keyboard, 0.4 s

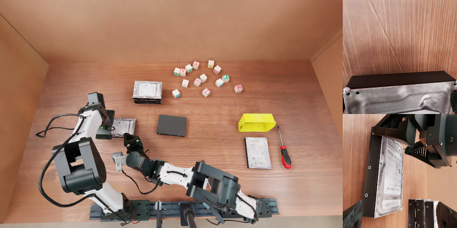R -198 800 204, -59 37 71, -1 -89 46, 70. L -309 846 282, -13 99 10, 2 -10 99, 90. Camera 881, 0 92 38, 100 0 0

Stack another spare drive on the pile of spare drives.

L> r5 w6 k6 x3
